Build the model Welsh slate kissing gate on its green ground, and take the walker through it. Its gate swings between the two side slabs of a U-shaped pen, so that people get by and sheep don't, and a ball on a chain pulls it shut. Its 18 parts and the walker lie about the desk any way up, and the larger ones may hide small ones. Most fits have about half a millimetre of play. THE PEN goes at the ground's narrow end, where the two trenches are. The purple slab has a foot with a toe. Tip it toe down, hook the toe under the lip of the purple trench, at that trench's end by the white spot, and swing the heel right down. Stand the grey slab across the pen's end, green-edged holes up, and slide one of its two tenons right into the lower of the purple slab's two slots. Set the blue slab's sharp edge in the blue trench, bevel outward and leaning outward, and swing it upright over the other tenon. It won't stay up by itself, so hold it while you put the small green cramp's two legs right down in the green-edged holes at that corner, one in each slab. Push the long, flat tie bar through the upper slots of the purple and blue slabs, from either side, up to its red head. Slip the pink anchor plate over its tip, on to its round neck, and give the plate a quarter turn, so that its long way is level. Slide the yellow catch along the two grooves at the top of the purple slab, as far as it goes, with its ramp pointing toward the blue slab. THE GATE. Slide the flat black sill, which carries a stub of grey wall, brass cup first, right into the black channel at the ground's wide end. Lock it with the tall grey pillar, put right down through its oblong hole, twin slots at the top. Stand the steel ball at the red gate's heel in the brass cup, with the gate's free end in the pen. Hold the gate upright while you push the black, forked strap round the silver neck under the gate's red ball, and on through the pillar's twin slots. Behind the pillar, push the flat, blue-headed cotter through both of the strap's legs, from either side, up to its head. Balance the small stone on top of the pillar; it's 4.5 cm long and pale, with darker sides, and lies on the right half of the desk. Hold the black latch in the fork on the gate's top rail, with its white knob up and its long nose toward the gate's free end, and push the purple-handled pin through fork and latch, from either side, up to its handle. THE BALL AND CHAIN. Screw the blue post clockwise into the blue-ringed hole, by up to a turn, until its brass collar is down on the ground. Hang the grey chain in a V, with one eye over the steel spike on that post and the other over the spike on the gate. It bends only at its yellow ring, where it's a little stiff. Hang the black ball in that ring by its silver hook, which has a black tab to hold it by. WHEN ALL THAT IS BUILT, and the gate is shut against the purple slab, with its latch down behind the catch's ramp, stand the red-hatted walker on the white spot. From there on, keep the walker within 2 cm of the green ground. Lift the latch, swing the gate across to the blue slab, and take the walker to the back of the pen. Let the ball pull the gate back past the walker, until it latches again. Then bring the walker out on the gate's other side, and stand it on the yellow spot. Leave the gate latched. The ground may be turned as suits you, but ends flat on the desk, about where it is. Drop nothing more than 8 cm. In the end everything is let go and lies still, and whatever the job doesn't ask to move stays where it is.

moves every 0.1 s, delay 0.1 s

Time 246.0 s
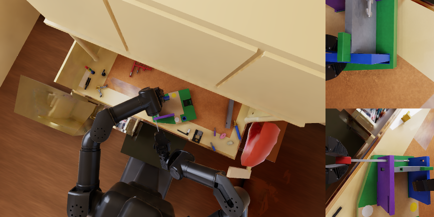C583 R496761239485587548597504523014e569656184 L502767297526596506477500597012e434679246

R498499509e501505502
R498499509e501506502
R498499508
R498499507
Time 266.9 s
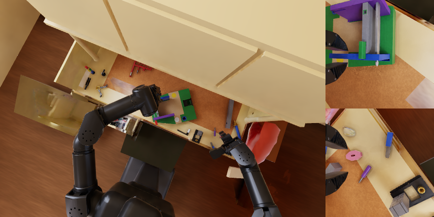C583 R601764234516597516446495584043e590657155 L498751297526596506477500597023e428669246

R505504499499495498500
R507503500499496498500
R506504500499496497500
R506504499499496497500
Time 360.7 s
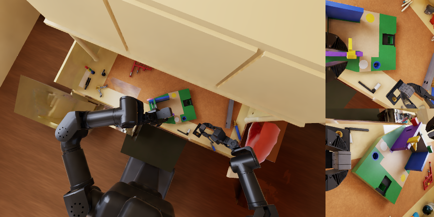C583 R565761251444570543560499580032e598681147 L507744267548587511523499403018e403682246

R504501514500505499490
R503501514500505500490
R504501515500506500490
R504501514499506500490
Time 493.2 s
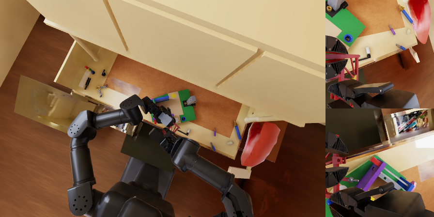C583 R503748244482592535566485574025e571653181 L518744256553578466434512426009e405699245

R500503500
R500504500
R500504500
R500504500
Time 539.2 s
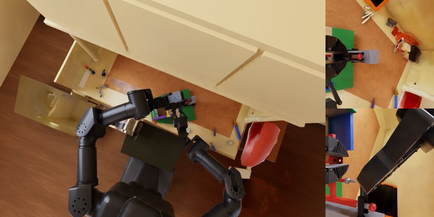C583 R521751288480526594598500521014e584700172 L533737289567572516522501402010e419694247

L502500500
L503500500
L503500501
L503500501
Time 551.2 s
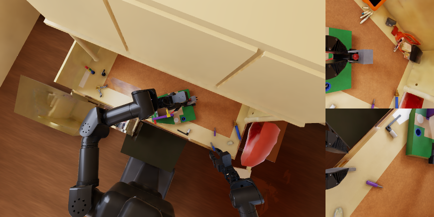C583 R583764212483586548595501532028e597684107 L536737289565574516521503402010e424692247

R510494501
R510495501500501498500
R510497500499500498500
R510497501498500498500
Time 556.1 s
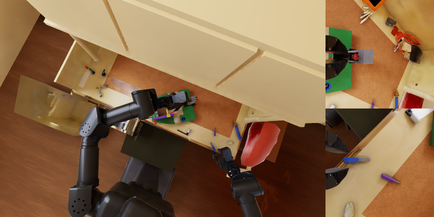C583 R591775210487593535594500534028e599683116 L536737289565574516521503402010e424692247

R499507501
R498506500
R499505500
R499505500
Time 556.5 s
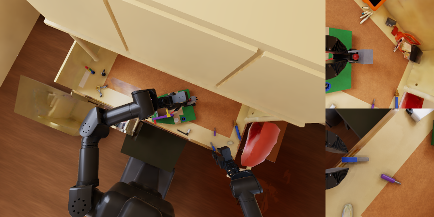C583 R590776210487593535594500534028e599683117 L536737289565574516521503402010e424692247

R499505500
R499504499
R499504499
R499504499
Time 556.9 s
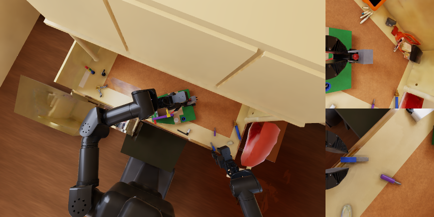C583 R590777211487593535594500534028e599683118 L536737289565574516521503402010e424692247

R499504500
R499504500
R499505500
R499505499
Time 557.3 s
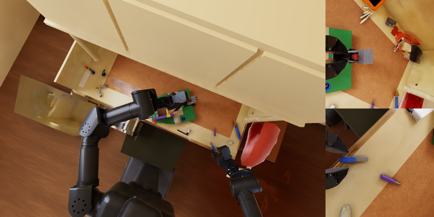C583 R590778211487593535594500534028e599683118 L536737289565574516521503402010e424692247

R498504499
R498504500
R499505500
R499504499
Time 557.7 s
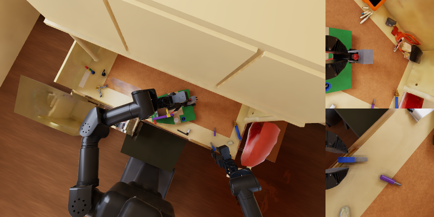C583 R590779212487593535594500534028e599683119 L536737289565574516521503402010e424692247

R499503499500500500472
R499502499500499500472
R499502498499499500480
R499502498499500500490
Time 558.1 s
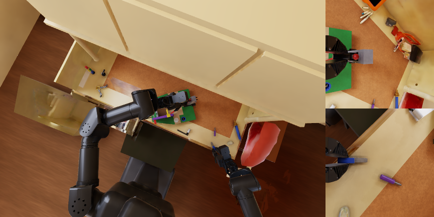C583 R590780212488593535594500534011e600683119 L536737289565574516521503402010e424692247

R499502499500500500489
R499502499500500501489
R499502498
R500502498
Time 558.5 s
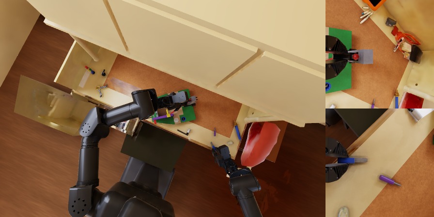C583 R590780212487593535594500534011e600683119 L536737289565574516521503402010e424692247

R500502498
R500502498
R500501498
R500501498
R500502498
R500501498
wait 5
R500495499
R500489499
R500489502
R500484508
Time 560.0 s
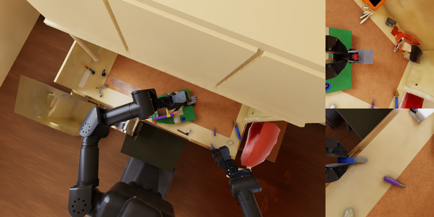C583 R590779209487594533594501534011e599683118 L536737289565574516521503402010e424692247

R500480508
R500478509
R500482509
R500482509
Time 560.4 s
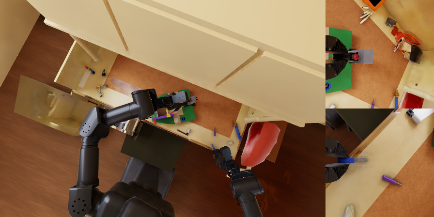C583 R590775209487594533594501534011e599682117 L536737289565574516521503402010e424692247

R500480507
R500483508
R500489508
R500493507
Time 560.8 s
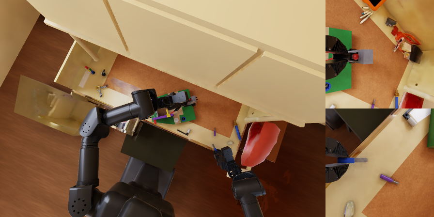C583 R590771210487594533594501534011e599682116 L536737289565574516521503402010e424692247

R500493507
R500493507
R500495506
R500497503
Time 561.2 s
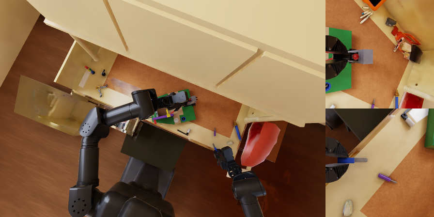C583 R590770211487593534594501534011e599682116 L536737289565574516521503402010e424692247

R500498502
hold
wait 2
R497498505
R495496510501501500490
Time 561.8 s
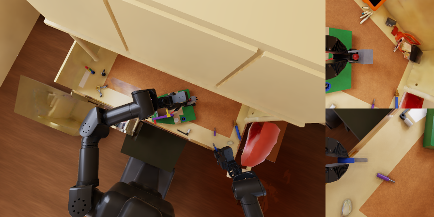C583 R589769211487593535594501534011e599681117 L536737289565574516521503402010e424692247

R495494513
R496494512501502500490
R498496508
R498497507
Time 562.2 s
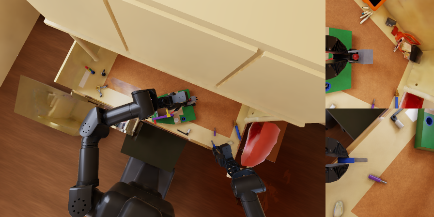C583 R587767216487592536595501533011e600680121 L536737289565574516521503402010e424692247

R496495510
R495494512501501500490
R496494512
R496495511
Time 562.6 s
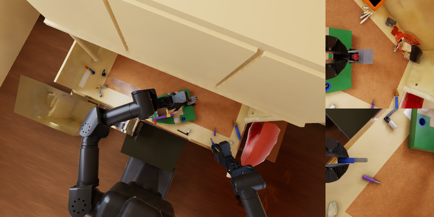C583 R584765220487592537595501532011e600679124 L536737289565574516521503402010e424692247

R495495512501501500490
R495494512
R497496509
R497496509501501500490
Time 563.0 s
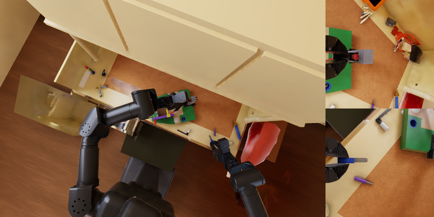C583 R582762225487591538595501531011e600678128 L536737289565574516521503402010e424692247

R496495510
R495494512
R495494512
R495494512500501499490
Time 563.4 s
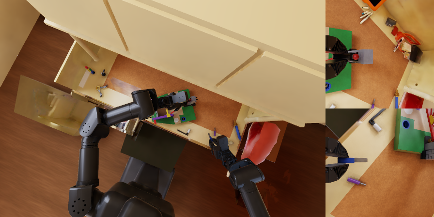C583 R579760229487591539595501530011e600676132 L536737289565574516521503402010e424692247

R495494512501501500490
R496494512
R497495510
R496495510500501499490
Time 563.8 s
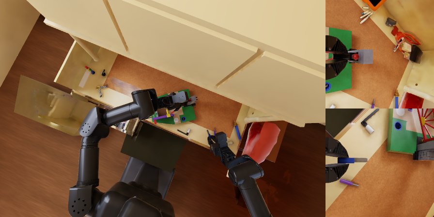C583 R577758234487591540596501530011e599675137 L536737289565574516521503402010e424692247

R496495511
R495494512501501500490
R495494512
R495494512
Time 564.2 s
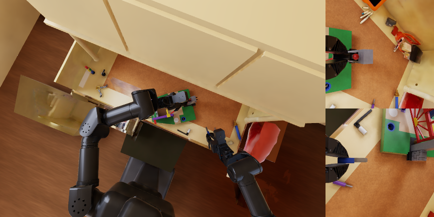C583 R574756238488590541596500528012e598674141 L536737289565574516521503402010e424692247

R495494512
R496494512501501500490
R496495510
R496495510
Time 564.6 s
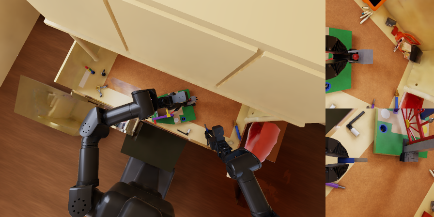C583 R572753243488590542596500528012e597672145 L536737289565574516521503402010e424692247

R495494511500501500490
R495493512
R495494512501501500490
R495494512
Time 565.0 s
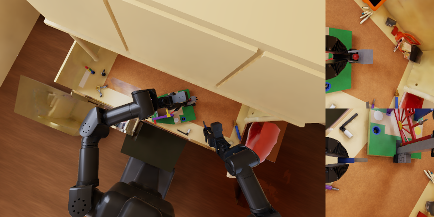C583 R569751247488590542596501527012e596671150 L536737289565574516521503402010e424692247

R495494512
R495494512501501500490
R496495510
R496495510
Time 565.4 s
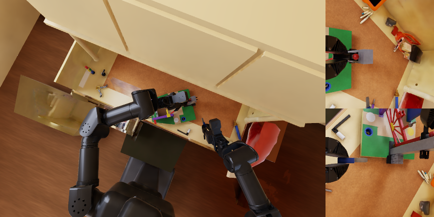C583 R566748252488589543597501526012e595670154 L536737289565574516521503402010e424692247

R495494511500501500490
R495493512
R495494512501501500490
R495494512
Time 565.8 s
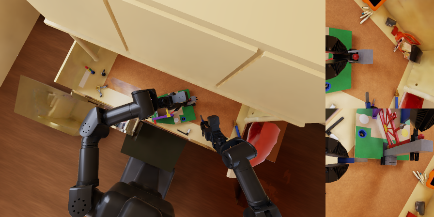C583 R564746256488589544597501525012e593669158 L536737289565574516521503402010e424692247

R495494512
R495494512501501500490
R496495510
R496495510501502500490
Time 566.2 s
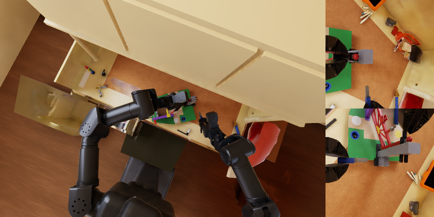C583 R561743261488588545597501524012e591668161 L536737289565574516521503402010e424692247

R496495511
R496495511
R497496510
R497497509501501500490
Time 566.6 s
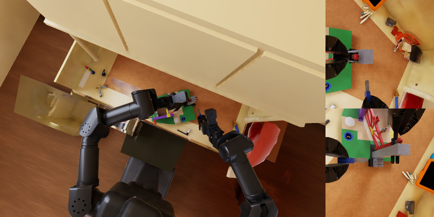C583 R559742265489588546597501523012e589667165 L536737289565574516521503402010e424692247

R497497508
R498497507
R498498506500501500490
R498499505
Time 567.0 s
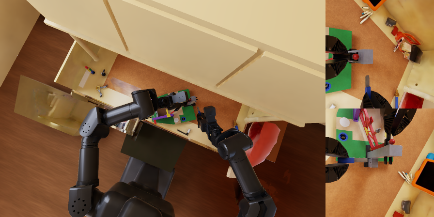C583 R558740268489588547597500522012e587666167 L536737289565574516521503402010e424692247

R498499505
R499499505501501500490
R500499505
R499500504
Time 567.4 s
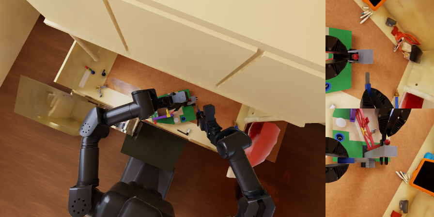C583 R557739270489587548598500521012e586666169 L536737289565574516521503402010e424692247

R499501503
R499502503
R500502503
R500502502
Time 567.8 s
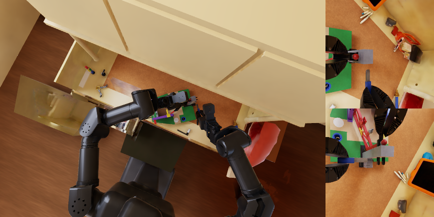C583 R556739272489587548598500521012e585666170 L536737289565574516521503402010e424692247

R501501502
R500502502
R500502502
R500502502
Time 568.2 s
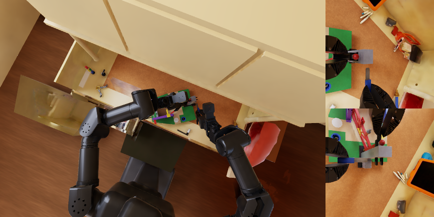C583 R556739273489587548598500521012e585666171 L536737289565574516521503402010e424692247

R501502502
R501502502
R501502502
R500502502
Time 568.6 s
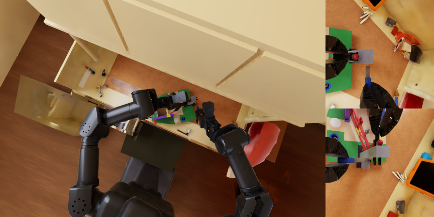C583 R556738274489587548598500521012e584666172 L536737289565574516521503402010e424692247

R500502502
R501502501
R501503500
R501503499
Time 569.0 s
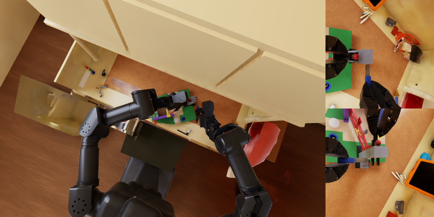C583 R555738275489587548598500521012e584666172 L536737289565574516521503402010e424692247

R501503499
R501502499
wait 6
L502500500
L503500500499499500491
L503500500
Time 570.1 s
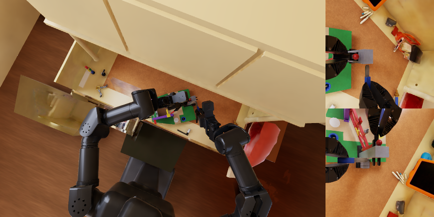C583 R555739275489587548598500521012e584666172 L536737289565574516522503402010e424692247

hold
hold
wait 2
L502500500
L503500501
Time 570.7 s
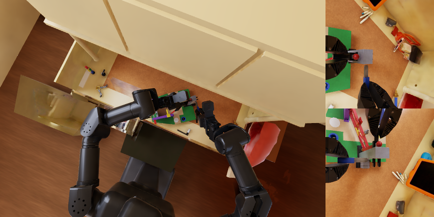C583 R555739275489587548598500521012e584666172 L537737290565574516522502403010e425692247

L502500501
hold
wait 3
R501500500500500502490
R502500499499500504490
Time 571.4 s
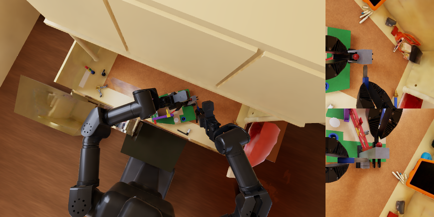C583 R555739275489587548598501521012e584666172 L537737290565574516522502403010e426692247

R503499499499500505490
R502498499500500505490
R501499501500500504490
R500499502499500503490
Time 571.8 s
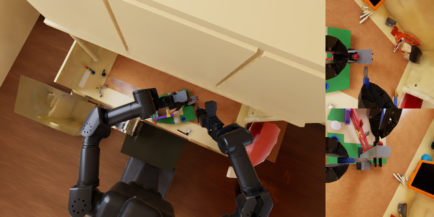C583 R556739274484587547597507521012e584666172 L537737290565574516522502403010e426692247

R500498502
R499499501
hold
R499499501
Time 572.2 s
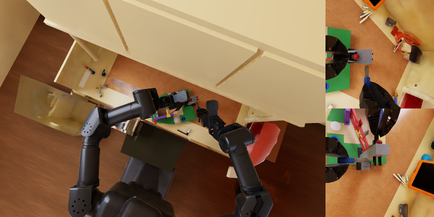C583 R556739275482587546597509521012e584666172 L537737290565574516522502403010e426692247

R498499501
hold
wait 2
R499499500501500501490
R499499501
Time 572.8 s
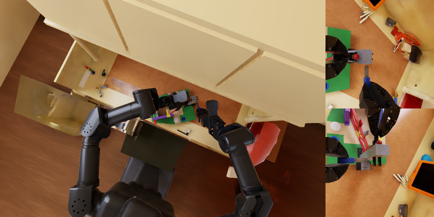C583 R556739275482587546597509521012e584666172 L537737290565574516522502403010e426692247

R499500501501500501490
R499500502
R500500503
R500500504
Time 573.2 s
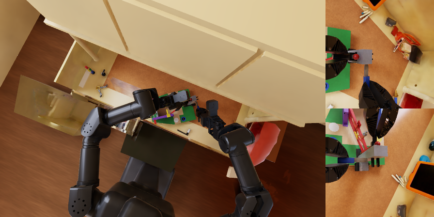C583 R556738275481586547597510521012e584667172 L537737290565574516522502403010e426692247

R499500504
R500500503
R500500503
R500500503
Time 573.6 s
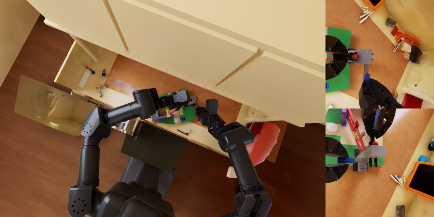C583 R555738277481586547597510521012e583667173 L537737290565574516522502403010e426692247

R500501502
R500501502
R500501502
R500501502
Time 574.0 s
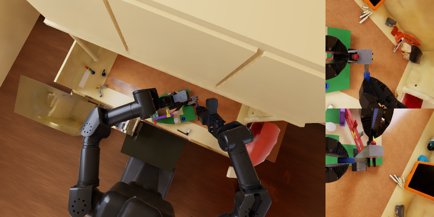C583 R555738278481586547597510521012e583667174 L537737290565574516522502403010e426692247

R500501502
R500500502
R500500503
R500500503
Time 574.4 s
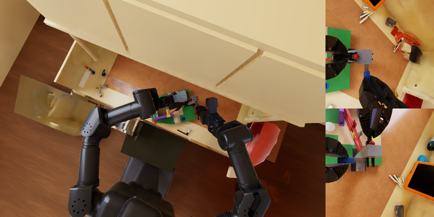C583 R555738278481586547597510521012e582667175 L537737290565574516522502403010e426692247

R500500503
hold
hold
hold
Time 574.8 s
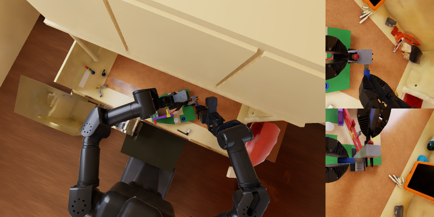C583 R555738279481586547597510521012e581667176 L537737290565574516522502403010e426692247

hold
R500500502
R500500503
R500500503
R500500503
R500500503
R500500503
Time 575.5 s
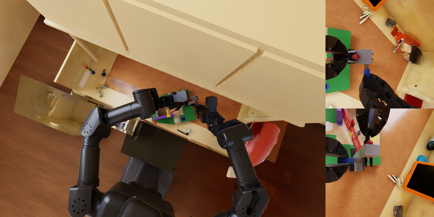C583 R555738280481586547597510521012e581667176 L537737290565574517523502403010e426691247

R499500504
R499500504
R500501503 L501500498
R500501503 L501501497
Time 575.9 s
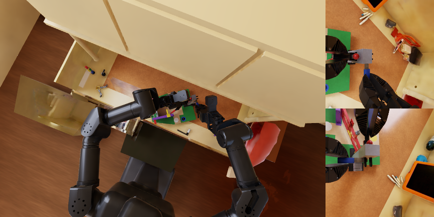C583 R555738281481586547597510521012e580666177 L537736291565574517523503403010e426691247

R499501504 L501501497
R499500505 L501500497
R499500504 L501500498
R500500503 L501501498
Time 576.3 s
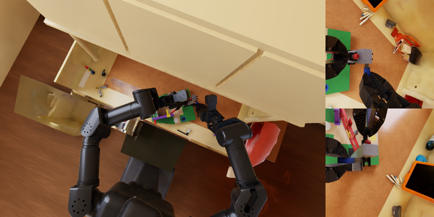C583 R554738282481586547597510521011e579667178 L537736291565574517523503403010e426691247

R500501501 L501501498
L501500498
L501500498
L501501498
